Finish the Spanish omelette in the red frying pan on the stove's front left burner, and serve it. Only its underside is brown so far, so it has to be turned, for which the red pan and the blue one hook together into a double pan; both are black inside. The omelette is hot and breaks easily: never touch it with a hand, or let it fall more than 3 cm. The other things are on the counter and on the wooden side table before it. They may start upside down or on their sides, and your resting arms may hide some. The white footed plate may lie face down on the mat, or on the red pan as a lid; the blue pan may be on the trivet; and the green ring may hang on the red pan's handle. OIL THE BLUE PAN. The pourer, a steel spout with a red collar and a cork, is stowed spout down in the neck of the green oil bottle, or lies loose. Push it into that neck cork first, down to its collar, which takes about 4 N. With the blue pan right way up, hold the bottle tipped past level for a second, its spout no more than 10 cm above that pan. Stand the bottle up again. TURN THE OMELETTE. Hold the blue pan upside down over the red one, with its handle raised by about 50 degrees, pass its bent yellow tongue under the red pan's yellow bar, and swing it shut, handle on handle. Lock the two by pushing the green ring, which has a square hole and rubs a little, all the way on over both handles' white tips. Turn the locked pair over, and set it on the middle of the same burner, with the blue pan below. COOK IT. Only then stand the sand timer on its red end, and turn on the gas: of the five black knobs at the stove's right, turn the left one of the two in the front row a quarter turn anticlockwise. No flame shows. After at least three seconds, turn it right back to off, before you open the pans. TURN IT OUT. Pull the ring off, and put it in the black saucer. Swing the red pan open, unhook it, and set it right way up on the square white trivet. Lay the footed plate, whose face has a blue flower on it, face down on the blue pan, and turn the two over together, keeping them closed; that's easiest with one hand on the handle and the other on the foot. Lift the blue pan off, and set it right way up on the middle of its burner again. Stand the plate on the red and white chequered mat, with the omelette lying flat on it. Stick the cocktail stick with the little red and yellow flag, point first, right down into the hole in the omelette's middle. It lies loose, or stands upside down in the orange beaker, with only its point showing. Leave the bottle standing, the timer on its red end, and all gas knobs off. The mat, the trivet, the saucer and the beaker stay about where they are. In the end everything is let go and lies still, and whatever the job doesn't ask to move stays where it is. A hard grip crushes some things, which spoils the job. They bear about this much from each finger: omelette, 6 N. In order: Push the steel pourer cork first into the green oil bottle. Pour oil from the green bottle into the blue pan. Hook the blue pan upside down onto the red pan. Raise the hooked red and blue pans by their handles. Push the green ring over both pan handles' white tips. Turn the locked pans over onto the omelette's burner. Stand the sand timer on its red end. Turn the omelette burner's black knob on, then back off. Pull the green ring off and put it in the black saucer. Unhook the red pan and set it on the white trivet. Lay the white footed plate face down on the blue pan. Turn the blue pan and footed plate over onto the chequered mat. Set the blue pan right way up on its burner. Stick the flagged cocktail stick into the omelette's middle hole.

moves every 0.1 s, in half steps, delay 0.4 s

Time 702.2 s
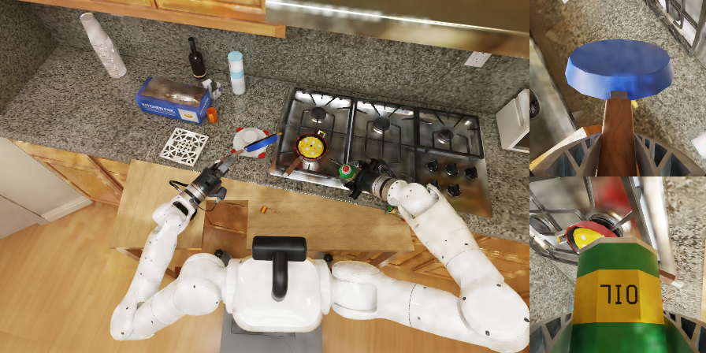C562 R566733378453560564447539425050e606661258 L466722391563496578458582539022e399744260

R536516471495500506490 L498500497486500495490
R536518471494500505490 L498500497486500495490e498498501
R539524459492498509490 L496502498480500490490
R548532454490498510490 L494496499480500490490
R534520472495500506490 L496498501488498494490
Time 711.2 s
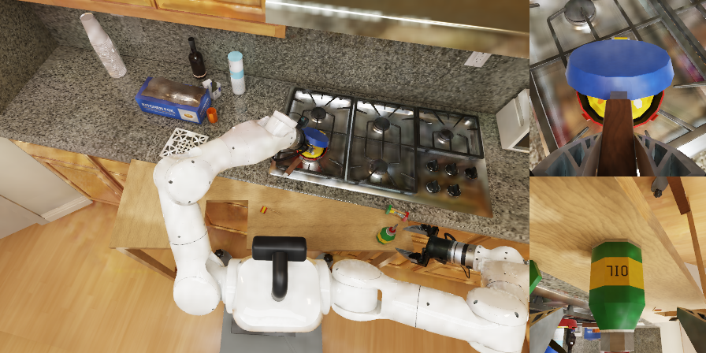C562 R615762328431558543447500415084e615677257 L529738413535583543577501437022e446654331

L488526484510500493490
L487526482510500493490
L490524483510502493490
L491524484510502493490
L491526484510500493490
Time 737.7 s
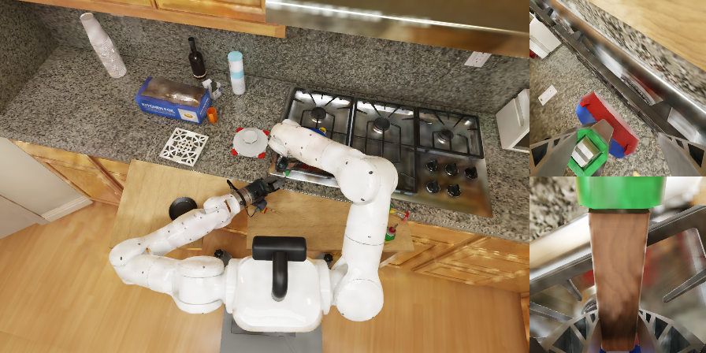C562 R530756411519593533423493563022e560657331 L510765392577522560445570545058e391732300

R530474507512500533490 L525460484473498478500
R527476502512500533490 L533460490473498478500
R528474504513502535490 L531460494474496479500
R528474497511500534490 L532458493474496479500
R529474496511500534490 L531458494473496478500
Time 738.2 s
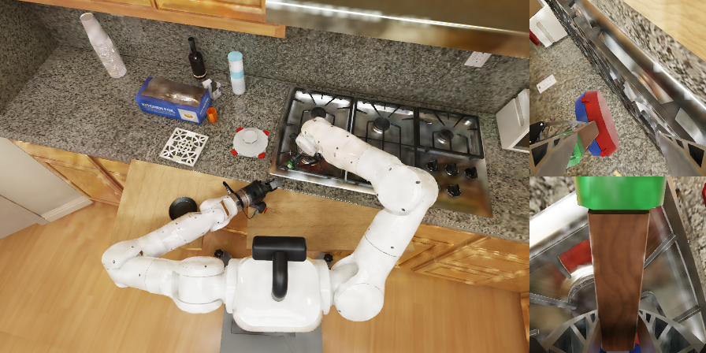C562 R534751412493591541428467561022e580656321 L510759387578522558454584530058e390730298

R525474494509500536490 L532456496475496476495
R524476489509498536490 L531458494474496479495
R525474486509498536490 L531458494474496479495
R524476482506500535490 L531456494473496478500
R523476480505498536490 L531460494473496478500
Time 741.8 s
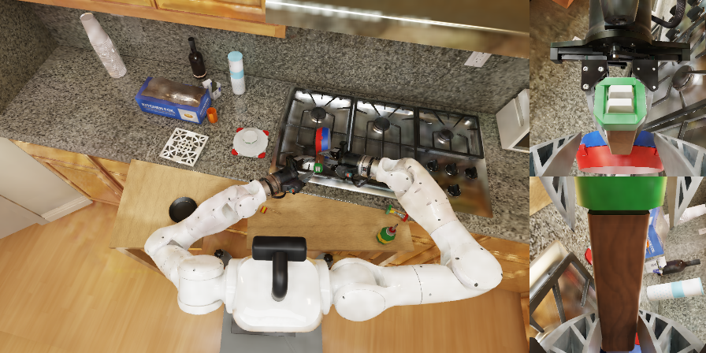C562 R545735398423541548485414549022e622693285 L539729386583517553513586451052e412750316

L510502507
L509500506
L512502506
L513502508
L510502507
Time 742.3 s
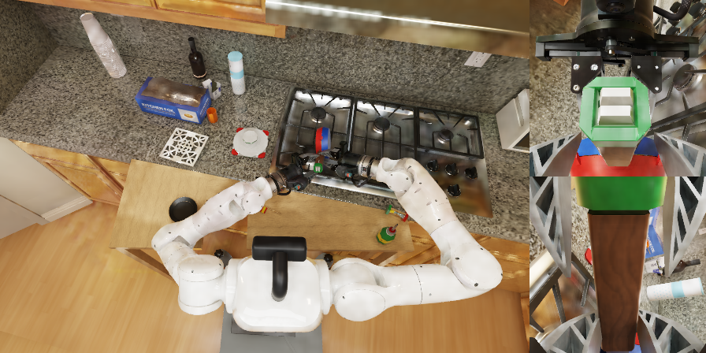C562 R545735398423541548485414549022e622693285 L543731389583517552513586451052e416751319

L505500504501502502460
L501500502501502502460
L500498500500500500462
L500500500500500500479
L500500500500500500479
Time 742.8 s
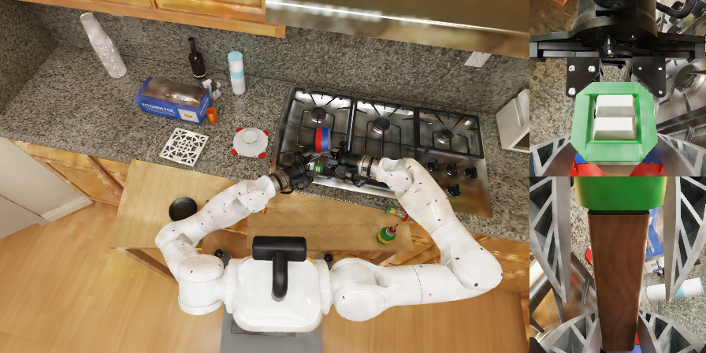C562 R545735398423541548485414549022e622693285 L546731390584517552513586451038e418751321

L500500500500500500479
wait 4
R500500500500500500529
R500500500500500500529
R502500499500500500523
R502500499500500500505 L500494500
L500496500
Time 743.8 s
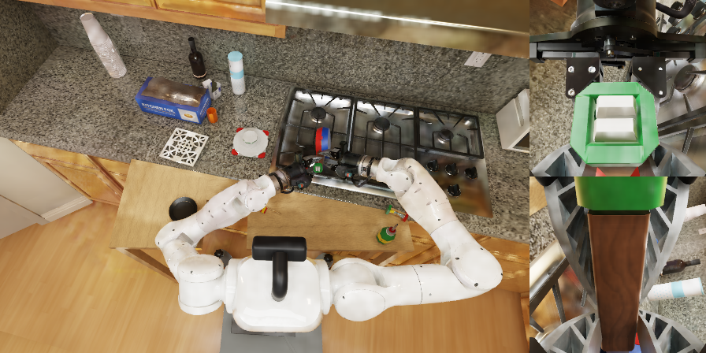C562 R545735398423541548485414549027e622693285 L546731390584517552513586451022e418751321

L500496500
L500496500
L500496500
L500496500
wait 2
R522488486 L491506492507498512490
R546476471 L484514482514494525490
R534476479 L491512482510496517490
R539474489495502496500 L493512478510498517490
R554472485487506492500 L483520480512496526490
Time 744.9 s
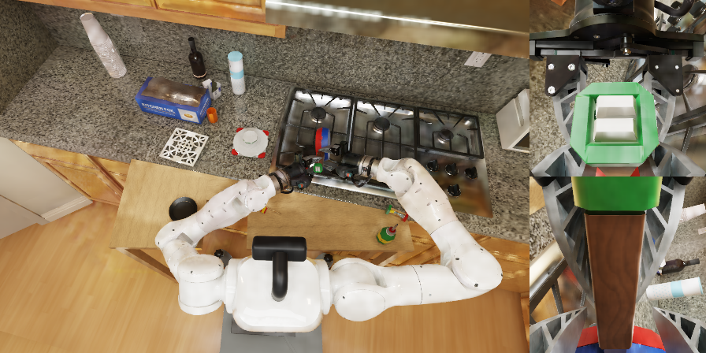C562 R547735396423542548484415550049e622695284 L545732390582519553510588453022e417750321

R551470495490508493500 L488514481510498520490
R541478505484510489523 L488516481512496523490
R542482513475512484523 L484526482516494531490
R545478517473514480511 L489522478515498534490
R546484515473516480500 L490524483513498535490
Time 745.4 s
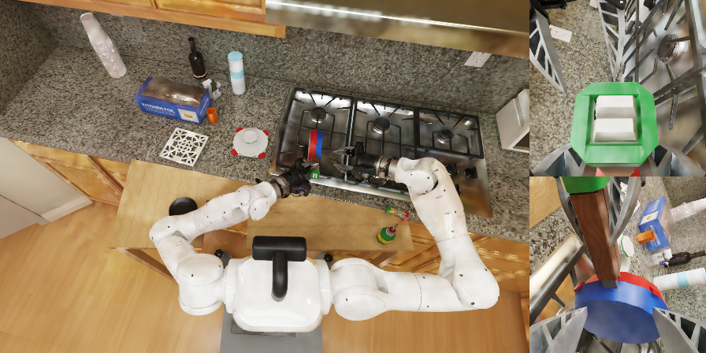C562 R559728391426548547483419555049e623700280 L541735386576528559494593463022e415743325

R544488512473516480500 L493522490516496535490
R543492511473516480500 L497524492515498536490
R542498506474518479500 L499524496512500536490e538468541
R541502502474518479500 L498522504512498536490e546472538
R539510496474518479500 L499526506509498536490
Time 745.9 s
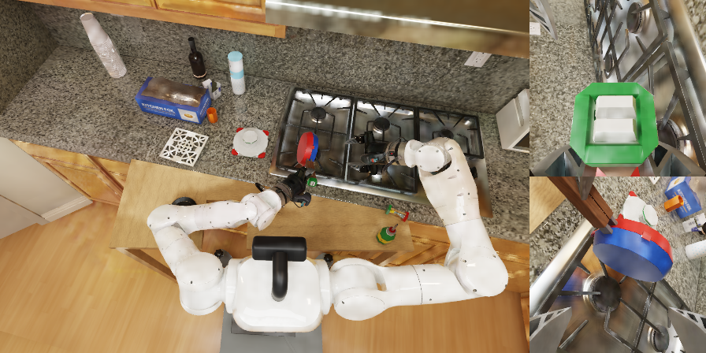C562 R570725394442571540478439576072e620686286 L537740383562540567467591475022e416734333

R540514493476520478500 L500524507510498537490
R536520488476520478500 L498524511509500538490
R535520487478520477500e462450523 L501524512509500538490
R536524485478520477500e460450523 L500524517506500538490
R536522485479520476500 L502524516506500538490
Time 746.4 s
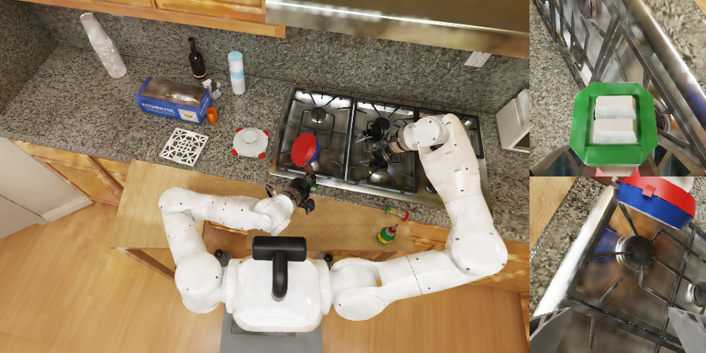C562 R580726394464588530482462591072e613671294 L537746382546551572439578484022e427723343

R535524484479522476500 L504524522504500539490e560424520
R536526481481522474500 L508524524504502539490e565412514
R534528479482520473500 L507516537506500538490
R532530479482520473500e449462525 L510520537503500538490
R531536474482520473500e445462526 L514522539499500538490
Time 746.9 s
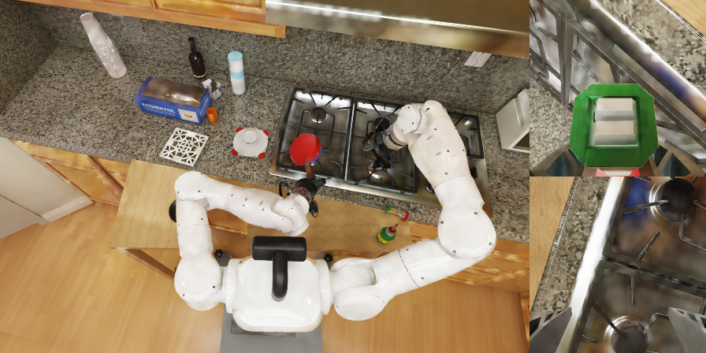C562 R589731390488598516493484598072e604660300 L539753383529561573415552490022e442710350

R534536472484522472500 L515522544499500538490e576454491
R530542467485522474500 L515522546500500537490e576458485
R527546465487520472500 L514520549503500538490
R526552461487520470500e453486530 L509534538502498526490
R525556456487518470500e449490535 L500550527499496516490
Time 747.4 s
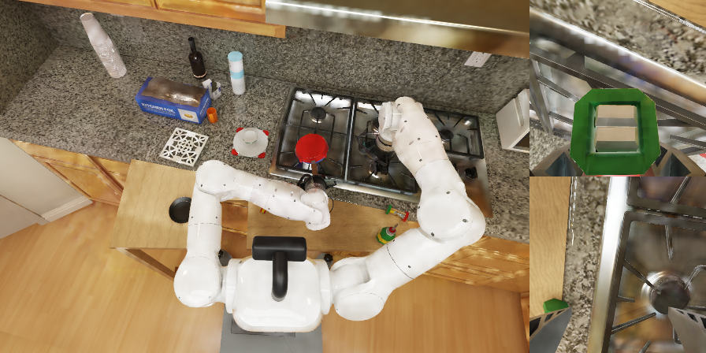C562 R598738384514599501511498599072e592653307 L545758390510568573402520495022e460697351

R524558452488518471500 L492548516499496508490e527486490
R521560452488518471500 L493534508e519472488
R512542466491512482500 L490514510
R512542466492510483500 L490508507
R519550461494514475500 L491504504
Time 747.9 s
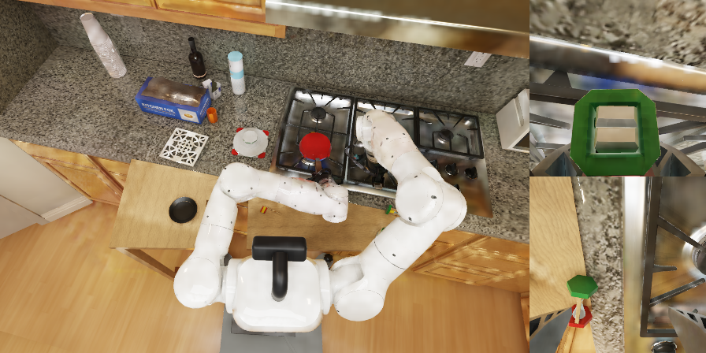C562 R605751375539591487529502596072e583651315 L549768396498569572400500496022e474694348

R511544464493510480500 L491504504e507472492
R510534470494508485500e468514531 L491506504498498501529e510468490
R512534473495512484500e461516534 L491502504501500502529
R510524477494508489500 L496500501500500500522
R506508491 L498504497500500500505
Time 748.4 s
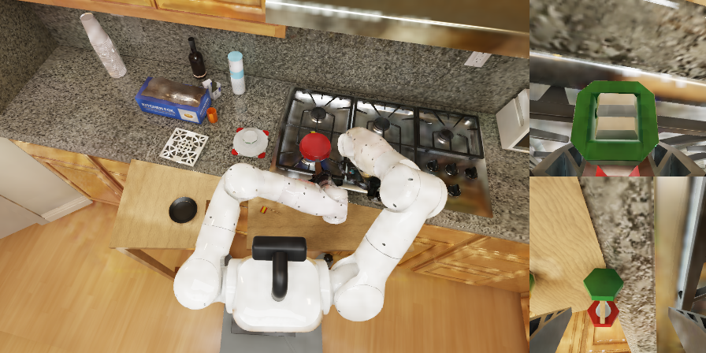C562 R608762366553581476540501592072e577655323 L549769397497568573400501496022e477691346

L499502498
hold
L502486486
L502476473
L506472471e510460483
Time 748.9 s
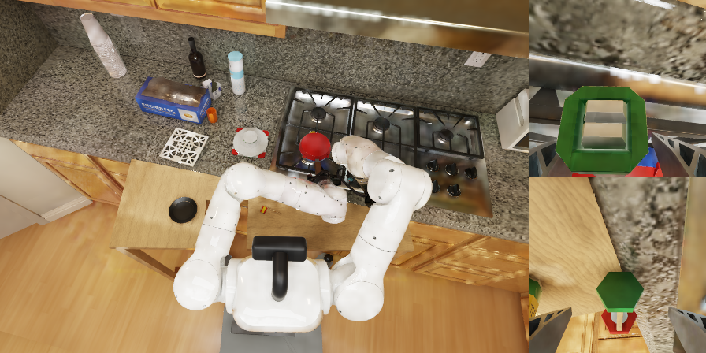C562 R610766363557577472544500590072e573657328 L547770397496568574400499496048e477687345

Re475494504 L503478478e511458482
Re469492506 L500480487
L499486488
L500488487
L503488488e508472484
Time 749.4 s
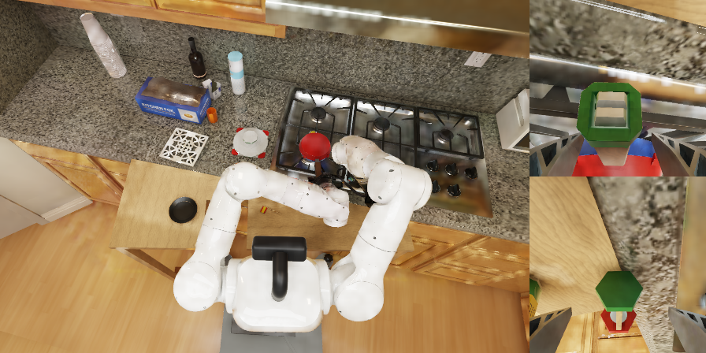C562 R610767363557577471545500590072e572657328 L548765392497568573400500496048e479682343

Re468494504 L502490489e511468482
Re464494505 L500486493
L498490494
L499496496
hold
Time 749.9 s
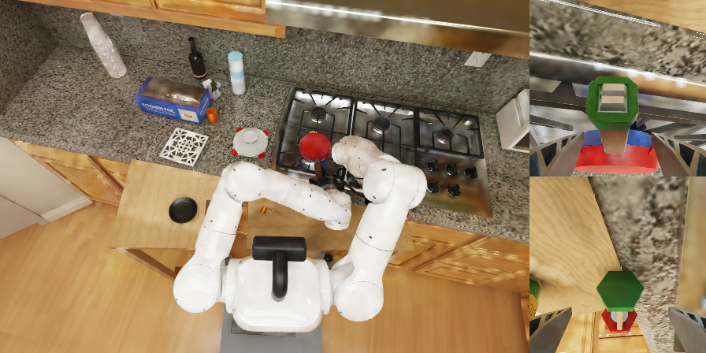C562 R610767363557577471544500590072e569656328 L548762389497568573400500496048e480677341

hold
hold
hold
hold
hold
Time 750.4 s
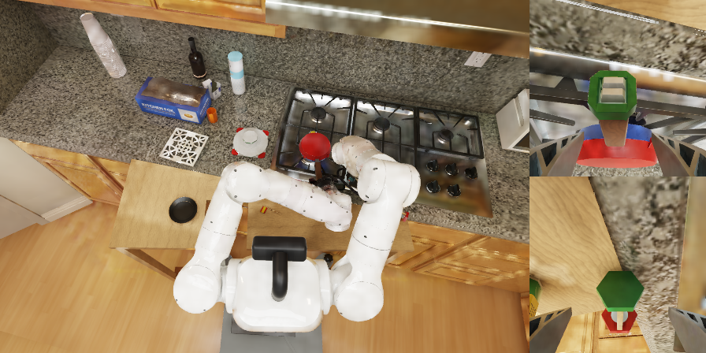C562 R610766363557577471544500590072e566656329 L548761388497568574400500496048e480675340

hold
R514516495
R523528490
R521530484
R516524488
R514520489e495504506
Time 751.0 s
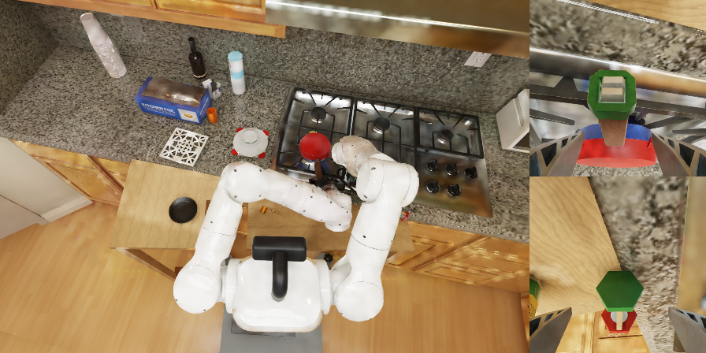C562 R611767363558577472544499590072e566656329 L548761388497568574400500496048e480675340

R513516490e489504506
R512512493
R508510494501500502500
R505512494
R506510495e488504507
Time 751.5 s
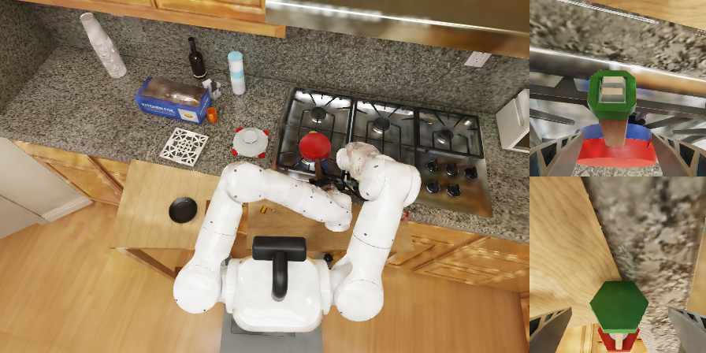C562 R615773360557577472544500590072e568658330 L548761388497568574400500496048e480675340

R508512494e484506509
R509510496
R505506496497502500492
R500502497498502501492
R501500502500500500484
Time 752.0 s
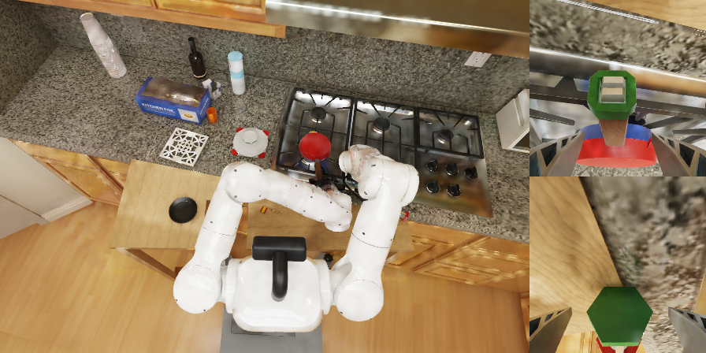C562 R617776360557577473544499590072e567659331 L548761388497568574400500496048e480675340

R501500502502500499484
R501500502502500499484
R499500498500500500484
R499500498500500500484
R499500498500500500484
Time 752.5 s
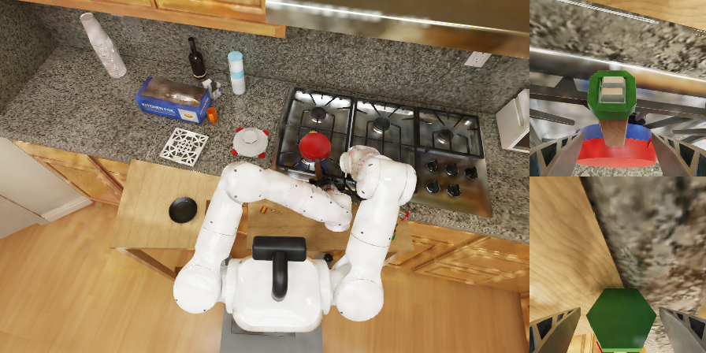C562 R618776359557577472544500590051e566660332 L548761388497568574400500496048e480675340

R500500500500500500492
R500500500500500500492
R500500500500500500492
hold
hold
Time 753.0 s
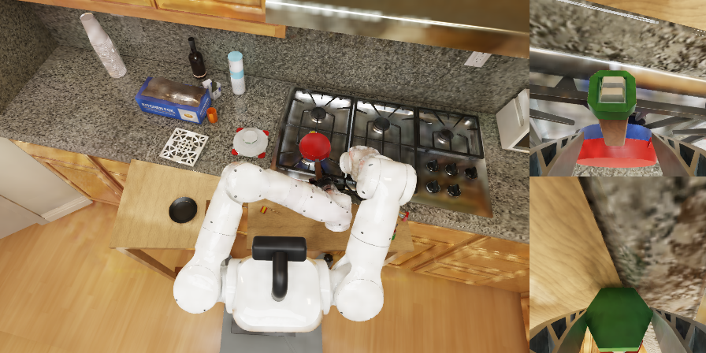C562 R618776359557577472545500590044e566659331 L548761388497568574400500496048e480675340

hold
R500466500
R500432500
R510430507513502508490
R515446504524504519490
R520462500528506524490
R517472500530504523490
R516480498528506524490
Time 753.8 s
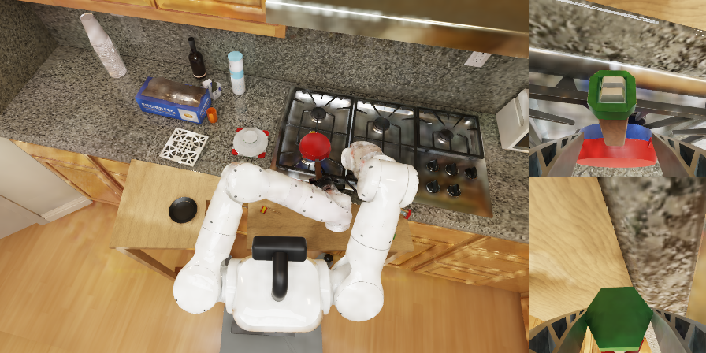C562 R618767359555580474545498589044e568653324 L548761388497568574400500496048e480675340

R513482498526506525490
R513484498528506524490
R510486497528506524490e559502411
R509490496525508526490e557510415
R509490496526508528490
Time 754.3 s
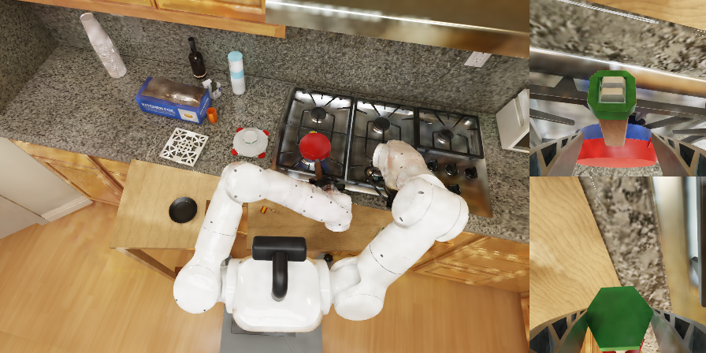C562 R622760360534594494551487585043e581644303 L548761388497568574400500496048e480675340

R509490496525506526490
R508494494525506526490
R505496494524508529490
R506496491523508530490
R507496492522508529490
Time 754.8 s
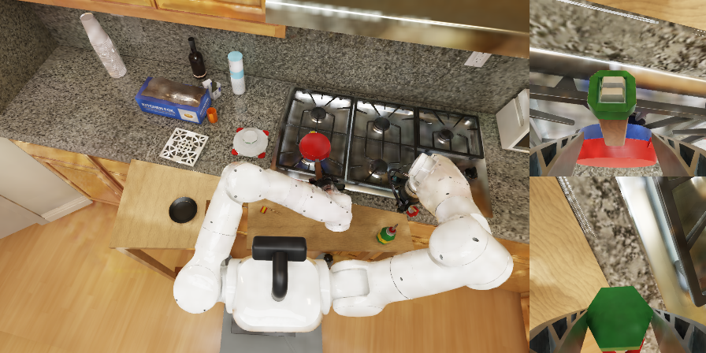C562 R624757359510598516560481578043e595647283 L548761388497568574400500496048e480675340

R507496492522508529490
R506500491520506530490
R506502491520508530490
R503506488521508532490
R500508487520506533490
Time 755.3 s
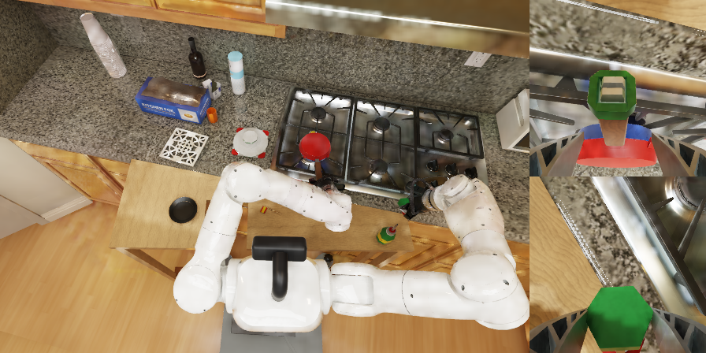C562 R623757357485592536569484571043e602654268 L548761388497568574400500496048e480675340

R502510486515506526490
R504506489513504520490
R500506490512504519490
R504504495507504512490
R502504493507502512490
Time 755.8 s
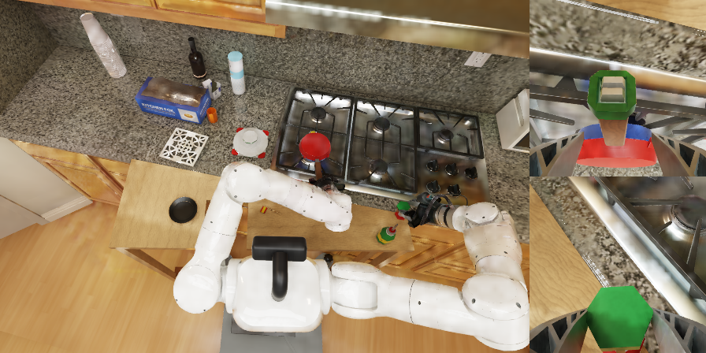C562 R622759354462577552575493565043e608662261 L548761388497568574400500496048e480675340

R502504493510502517490
R503508490507504512490
R508502497
R506498501
R504498499
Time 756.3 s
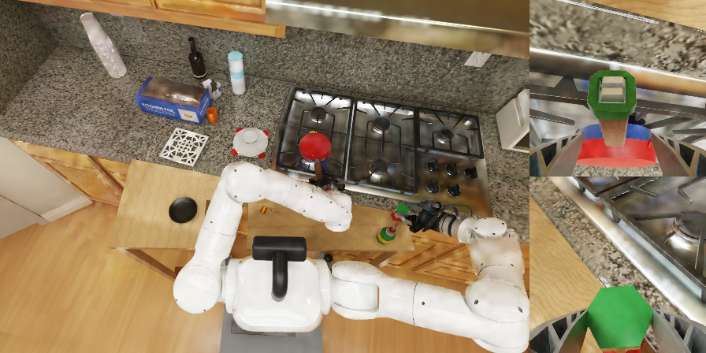C562 R620760352452565558577500564043e611667260 L548761388497568574400500496048e480675340

R504498499
R504498499
R503498500
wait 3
R500512500
R500526500
R499530498
R499524498
R500512500
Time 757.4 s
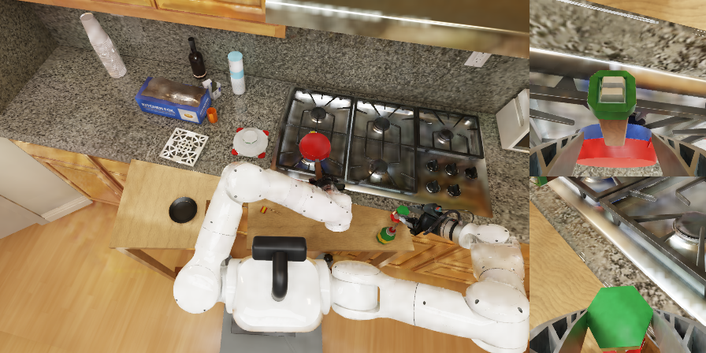C562 R621761352452564560578500563043e612669260 L548761388497568574400500496048e480675340

R499506498
R500502497500498500526
R499502498500498500526
R499504498498500501517
R499504498
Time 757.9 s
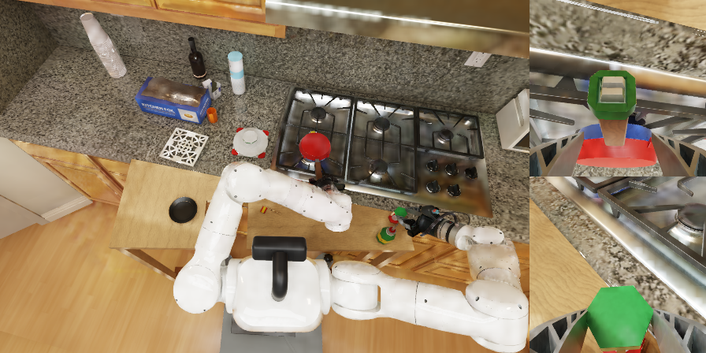C562 R621765352452564560578500563043e614671261 L548761388497568574400500496048e480675340

hold
hold
hold
R520474477
R541446455499502498500
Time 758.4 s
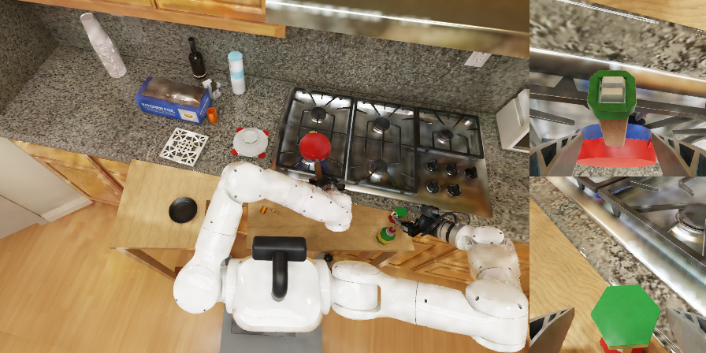C562 R621765352451564560578500563068e613670260 L548761388497568574400500496048e480675340

R560432470491516494492
R557434493482526493492
R548440511480528493484
R543448518478528494484
R544462522478530494484
R549472526478530491487
R550496533478528491492
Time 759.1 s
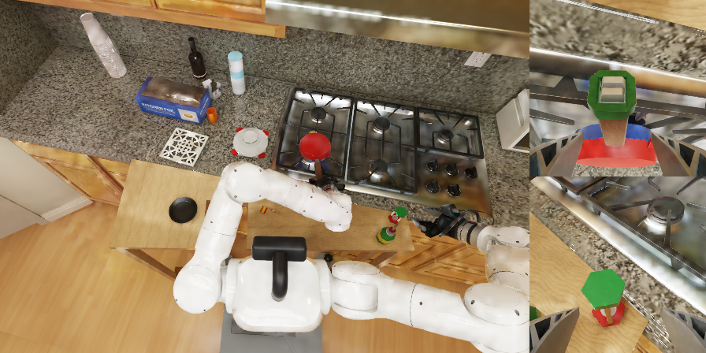C562 R633751346463572558587505550055e608662259 L548761388497568574400500496048e480675340

R551514542478528491500
R547530543481526492500
R543534545484524492500
R533530538488520494500
R531526542490520493500e519524536
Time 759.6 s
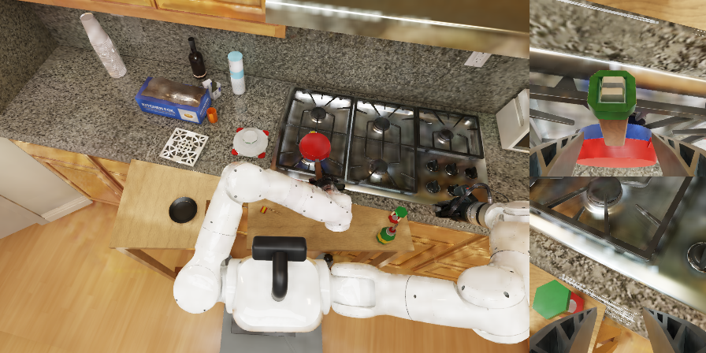C562 R646747354483585549597506523035e605657267 L548761388497568574400500496048e480675340

R536528548488522491500e522530543
R532524546490520493500
R531520544492520493500
R528518541492518493500
R522516536492514493500
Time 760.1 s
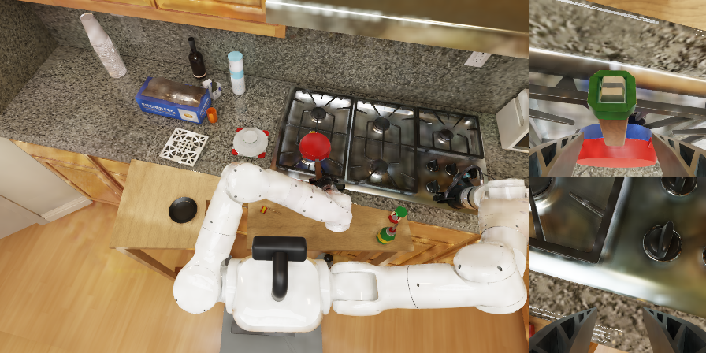C562 R656756365499592540600501501035e609661280 L548761388497568574400500496048e480675340

R520512530495512494500
R512508519498508497500
R511506514499506498500
R512506516498508497500
R511506514498506497500e488496534
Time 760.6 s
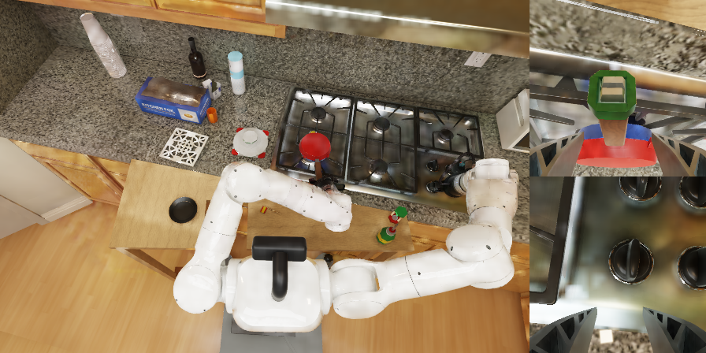C562 R662760374510594533599495486035e611666291 L548761388497568574400500496048e480675340

R508504514498504497500e485492534
R511504512498506497500
R508506511499506498500
R508502511498504497500
R506500508e487494522
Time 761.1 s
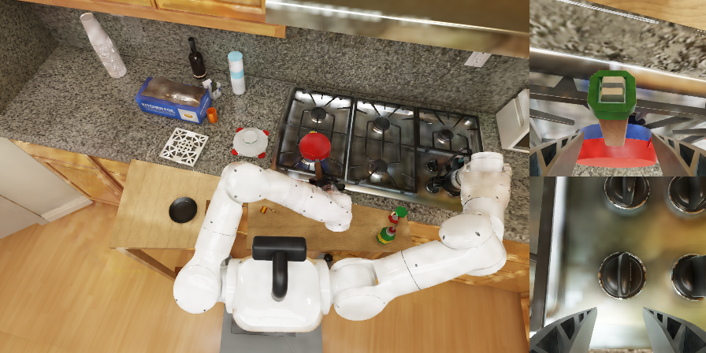C562 R664762378513594530598493481035e610667297 L548761388497568574400500496048e480675340

R502498506e489492516
hold
hold
hold
hold
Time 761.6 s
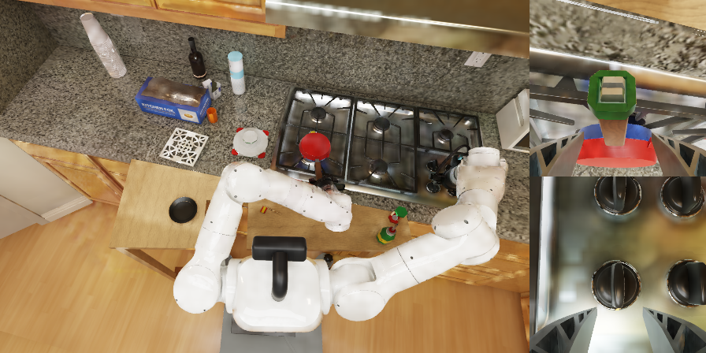C562 R666763380515595528597491478035e609668302 L548761388497568574400500496048e480675340

R502516509
R501532514
R500534513
R502526509
R503520508
R502520506
R502516506
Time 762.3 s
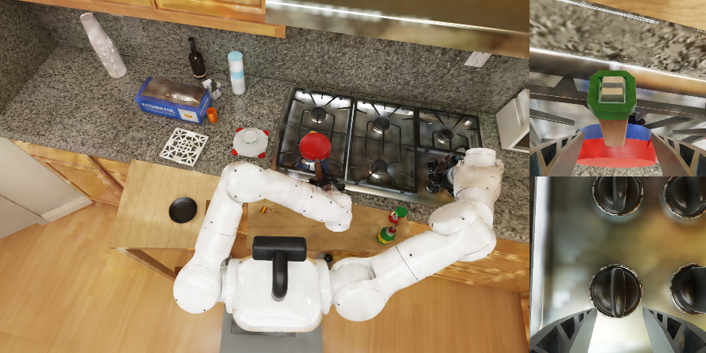C562 R666768382515595528597491478035e609670305 L548761388497568574400500496048e480675340

R501510504
R501510504
R502512506
R502514503e495504514
R500510503e494500512
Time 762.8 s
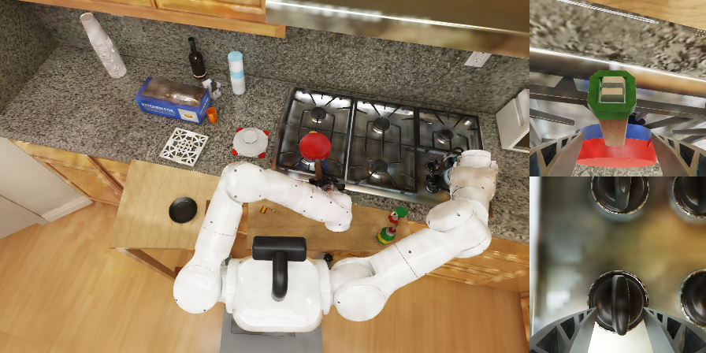C562 R667772383516595528597491478035e609673308 L548761388497568574400500496048e480675340

R500506500500500500494
R500502500500500500494
R502502499500502500488
R502502499500502500488
R499502498500500500488
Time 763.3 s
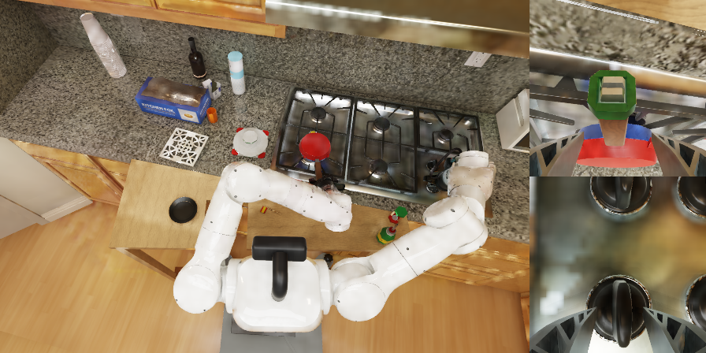C562 R667774384515595529597491478033e609674309 L548761388497568574400500496048e480675340

R499502498500500500489
R499502498500500500491
R497502500501500502492
R497502500501500502495
R497502500500500500495
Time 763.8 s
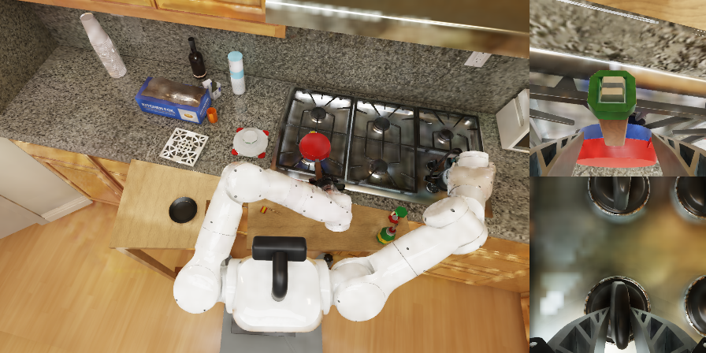C562 R668774384516594529597490477014e609674309 L548761388497568574400500496048e480675340

R497502500500500500504
hold
hold
hold
R497500500498486497500
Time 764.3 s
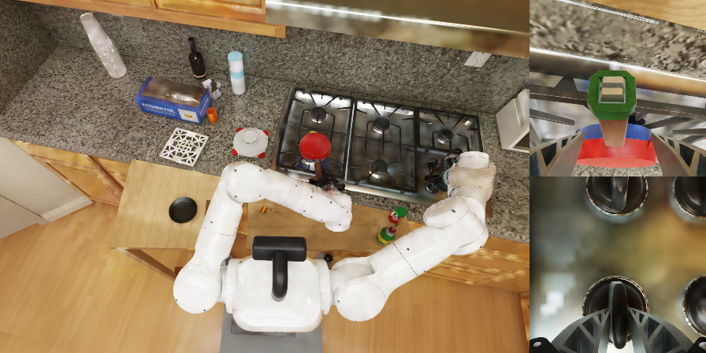C562 R668774384516594529597490477014e609674309 L548761388497568574400500496048e480675340

R499500498495472494500
R500502500493468490500
R500502500493466490500
R500500500493466490500
R500500500496466491500
R500500500496466491500
